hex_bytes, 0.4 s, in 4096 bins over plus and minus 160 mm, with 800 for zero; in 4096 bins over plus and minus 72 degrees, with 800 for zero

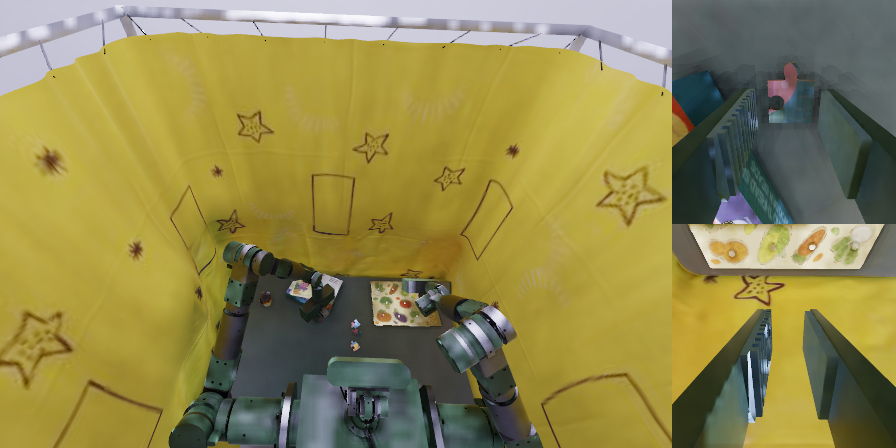R 348 918 594, 2 77 64, -100 1 2, 18. L -44 1116 542, 0 100 0, -69 0 -73, 36. Camera 1147, 2 71 70, 100 -3 0

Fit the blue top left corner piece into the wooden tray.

800800800800800800CC78007F98C6800800800963
